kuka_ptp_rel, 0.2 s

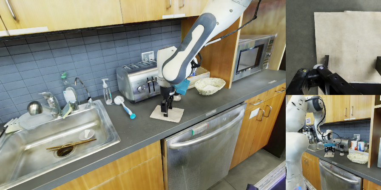R joints 19 25 2 -121 -2 146 -14, 537 216 4, 0 0 -100, -59 80 0, 78. Camera -3 598 439, 82 -37 -43, -46 -88 -11

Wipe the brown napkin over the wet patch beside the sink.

PTP_REL {A1 2.83, A2 -0.64, A3 -0.39, A4 -1.15, A5 0.24, A6 0.59, A7 8.78}
GRIP(77.9)
